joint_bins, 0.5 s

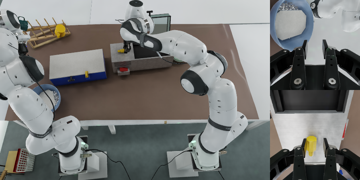R joints 32 31 5 -77 9 112 119, 555 71 167, -5 18 -98, -99 -11 3, 37. L joints 25 20 -4 -89 6 51 94, 347 606 232, -80 -29 -53, -49 -20 85, 32. Camera -230 27 1163, 44 -1 -90, -2 -100 0

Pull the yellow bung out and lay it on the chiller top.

123 95 125 96 127 124 122 110 128 128 128 128 128 128 128 94
